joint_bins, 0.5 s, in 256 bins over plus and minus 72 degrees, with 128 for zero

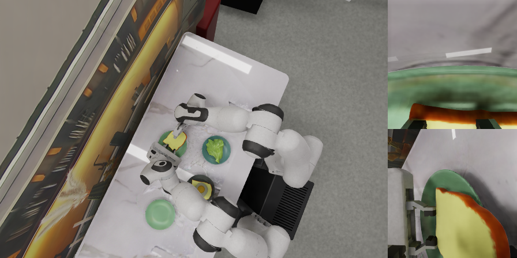R joints -5 41 4 -109 74 127 -5, 609 -125 58, 14 79 -60, -14 -58 -80, 76. L joints -11 51 -2 -93 -60 127 -1, 622 -24 28, -12 -70 -71, 98 -19 2, 39. Camera 483 -63 1361, 4 -9 -99, -92 -40 0

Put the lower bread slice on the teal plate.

124 126 131 127 132 120 125 247 128 128 128 128 128 128 128 130
